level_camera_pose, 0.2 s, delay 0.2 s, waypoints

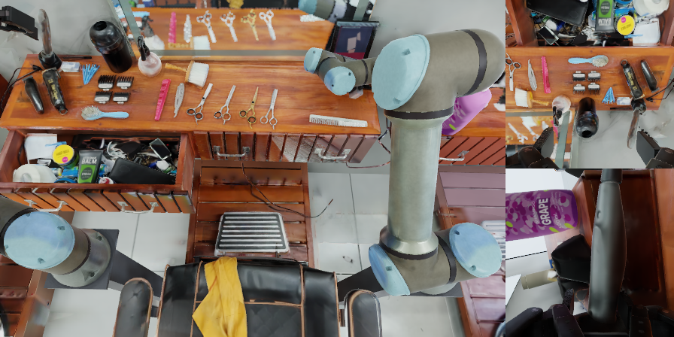R 493 866 753, 94 34 3, -34 92 20, 52. L -487 502 552, 2 88 48, -100 0 3, 88. Camera 925, 2 90 44, 100 -2 0
R623716438594534503466592520052 L378625388502588548400500503088

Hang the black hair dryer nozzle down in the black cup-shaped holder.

R617713438594535503466592520052
